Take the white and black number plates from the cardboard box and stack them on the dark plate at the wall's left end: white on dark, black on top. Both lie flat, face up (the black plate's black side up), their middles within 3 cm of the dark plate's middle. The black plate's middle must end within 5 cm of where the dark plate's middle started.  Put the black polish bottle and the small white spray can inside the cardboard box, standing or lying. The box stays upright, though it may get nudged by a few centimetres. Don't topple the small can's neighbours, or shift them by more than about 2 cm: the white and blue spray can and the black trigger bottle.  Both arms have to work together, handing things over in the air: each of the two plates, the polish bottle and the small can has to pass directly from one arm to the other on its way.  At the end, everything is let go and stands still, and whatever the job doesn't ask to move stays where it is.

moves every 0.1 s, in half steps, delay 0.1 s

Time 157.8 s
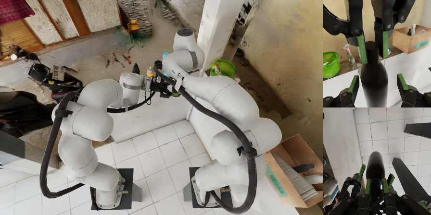C561 R522706408499600500532501405024e566634296 L520719408597521492492500400072e426641315

R552492488498514498490 L418492532493458545500
R597490485498524498490 L445496528492452551500
R631486478498534498490 L462498524492450553500
R654484471499540496490 L466504525490448553500
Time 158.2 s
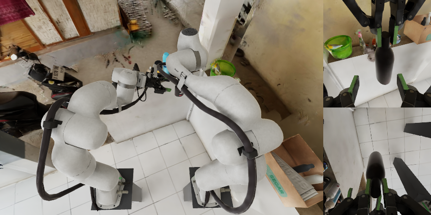C561 R531706409498600500524501403024e568634294 L512716413591541509511498401072e424637306

R661482464499542496490 L463508529488446551500
R662482458499542494490 L459510532487446547500
R659484456497542493490 L456512536485446542500
R657486454497542493490 L456512536486448538500
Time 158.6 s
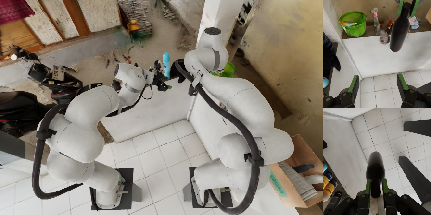C561 R555705408497600501504502400024e572633289 L510716417574563524533497406072e424635299

R655486451495542493490 L458512536487450532500
R654488445495542493490 L462510535487452528500
R653488443495542493490 L464508535488454524500
R650490436495542493490 L464508537491454521500
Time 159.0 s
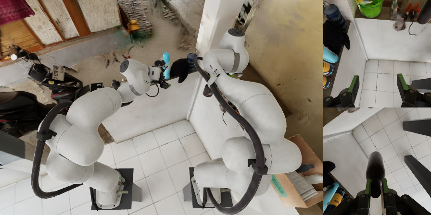C561 R578704405497600503484502401024e575634284 L505718420556577532553497415072e424635298

R648492432493540495490 L463510541491452519500
R645494425493540495490 L463514545492450515500
R644494423493540495490 L462518549492448513500
R640496419493542495490 L461524555493444509500
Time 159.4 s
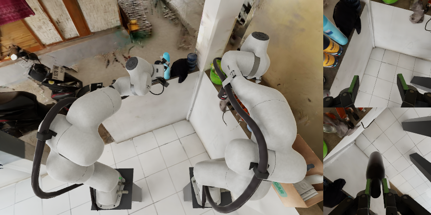C561 R601704399498600503465502406024e576634280 L500719423539584537570499429072e425635298

R637496416493542495490 L463530557493442507500
R633498413493540495490 L461538559495442503500
R631500411492540497490 L459544558498440502500
R630500409492540497490 L457548556504442499500
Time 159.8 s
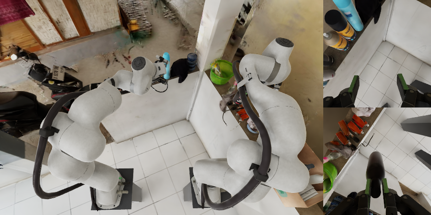C561 R622704390498600503448502415024e577634277 L493724428523588542587501451072e425636302

R628502407492540497490 L455550554509444495500
R626502406492542497490 L458550550513448492500
R624502406492542497490 L461554544515454492500
R624504406493542495490 L464554535518458491500
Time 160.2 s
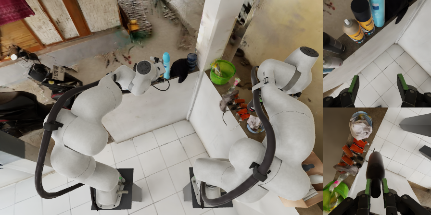C561 R641706377498600503432500427024e578635275 L485731434509586550597504477072e426637306

R624504406493542495490 L469554528520462491500
R624506404493542495490 L474552522520466491500
R623508402493540495490 L479550521520468491500
R621508399493540495490 L479550519521470493500
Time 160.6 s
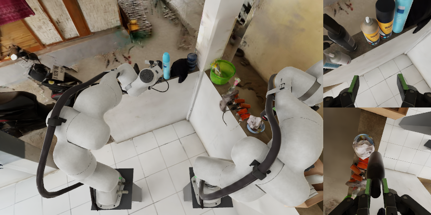C561 R659709364498600504419501441024e578635274 L478738438497581559600505498072e427639310

R619508397490542496490 L481552517521472493500
R615508397490540496490 L479556517523474494500
R613508400490540496490 L477558517523472495500
R603508409490538498490 L471562520525470498500
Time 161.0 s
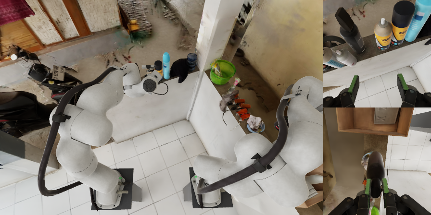C561 R676712348499600504409501458024e579635276 L472745440488573567599504513072e429640313

R596508416492536499490 L468566521528466500500
R582506430492530501490 L464574525534464503500
R570502440494526501490 L461584528537460508500
R563500447494522501490 L457594528539460510500
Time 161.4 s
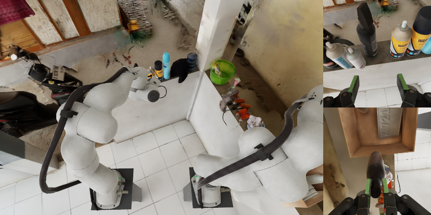C561 R688714336500600503404501473024e582635281 L463753442471560574594504533072e433644318

R561500449494520501490 L455602529540460514500
R544496462494514501490 L453606529540460516500
R528494476494508501490 L453608531541460521500
R516492490494502501490 L453610531541460521500
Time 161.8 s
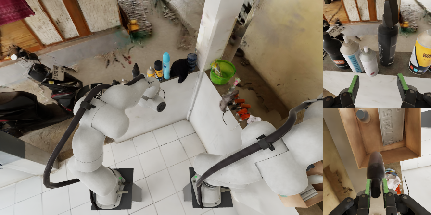C561 R695716330500600502402501482024e584635285 L454765444448540576583504555072e443653327

R507490495 L450612533541462523500
R505490495 L469588528528472514500
R503488494 L485566520515484508500
R503488494 L498538516506492501500
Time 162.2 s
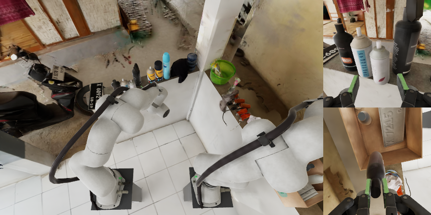C561 R696716331501600501402501482024e584635286 L447777447434521572574502567072e454665336

R503488494 L502518510
R501488494 L501512504
R501490494 L500514498
R501490494 L499518494
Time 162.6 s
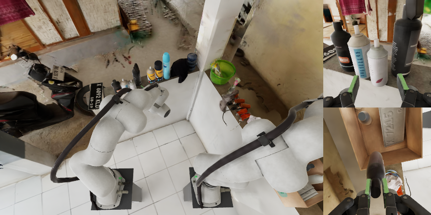C561 R696716331501600501402501482024e584635286 L448776449433519572573500568072e455669338

R501490494 L499520492
R501490494 L499520492
R501490494 L499520492
R501490494 L499518494
R499492494 L501516496
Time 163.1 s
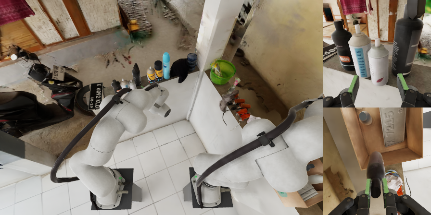C561 R696715331501600501402501482024e585635287 L448777448432520571572500569072e456669338

R497494493 L500514500
R495496495 L500510502
R493498495 L500508502
R493498495 L502508502
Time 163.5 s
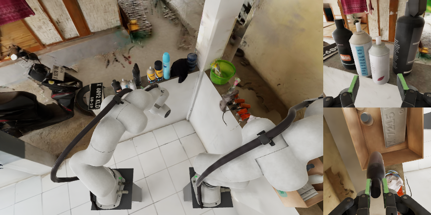C561 R697715331501600500402502481024e585635287 L447778448432520571572500569072e456670338

R491498495 L502508502
R491498495 L502508502
R490496496 L502508502
R492496497 L502508502
R492496497 L502508502
R492498497 L502508502
R490498496 L502506502
R490498496
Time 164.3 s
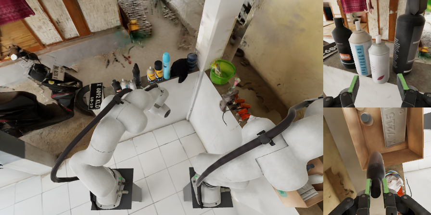C561 R697715331502600500402502481024e585635287 L447779448433521571573500569072e456670338

R490498496
R490498496
R490498496
R492496497
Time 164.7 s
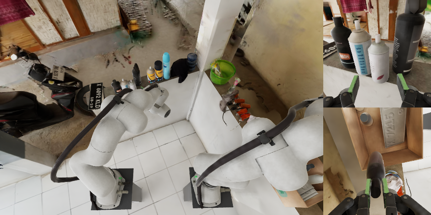C561 R696715330500600500402500481024e585635287 L448779448433521571573500569072e456670338

R496496497
hold
hold
hold
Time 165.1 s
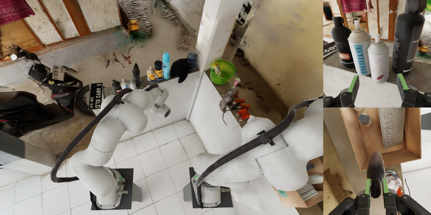C561 R696714330500600500402500482024e585635288 L448779448433521571573500569072e456670338

hold
R498530502 L497508508500496500500
R497558506 L493516517500494500500
R501588506 L490520525500492502500
R507606507 L486522528500492502500
R509586505 L488518522498494502500
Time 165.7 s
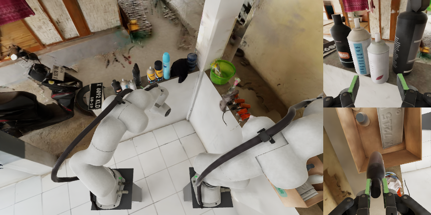C561 R695722331498600499402498481024e586635290 L447781450431521569570499571072e457673339

R512586504 L486514522
R514588504 L484510522
R514570502503500494490 L485506518
R510574500 L483506518
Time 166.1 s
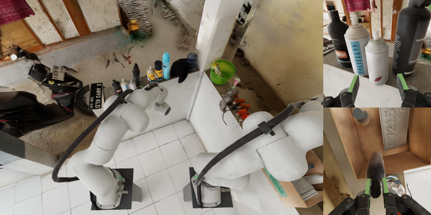C561 R696734331498600499402498481024e588636295 L445783452430520568569498572072e457675341

R510578500 L481506519
R506582499 L479508521
R505584497 L478508523
R503580494 L478508523
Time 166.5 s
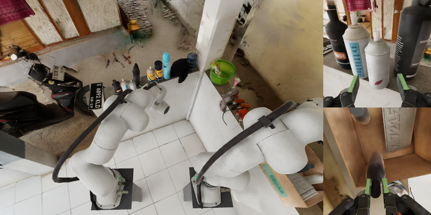C561 R697746332498600499402498481024e591638301 L442783455429521567568498573072e457677342

R501576496 L480508525
R499570496 L480506525
R498564498 L480506525
R498548498 L484504522
